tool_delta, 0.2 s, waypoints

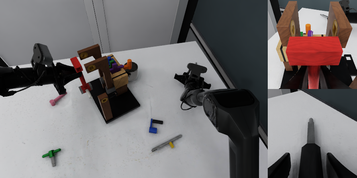R 293 622 527, 34 42 84, 92 1 -38, 43. L -200 430 379, 79 38 48, 52 0 -86, 16. Camera 646, 0 81 58, 100 0 0

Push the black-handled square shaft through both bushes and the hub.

R496502509500498499501 L500500500500500500484
